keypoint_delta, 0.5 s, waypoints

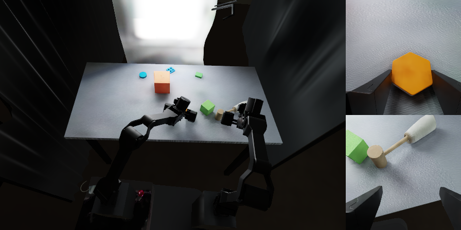R 345 769 457, 15 82 55, 96 1 -28, 69. L 82 913 617, 25 69 68, 94 -1 -34, 44. Camera 929, 2 84 54, 100 -3 0

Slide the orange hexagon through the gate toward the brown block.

R500500500496500501504500499 L492503423495501501506501497
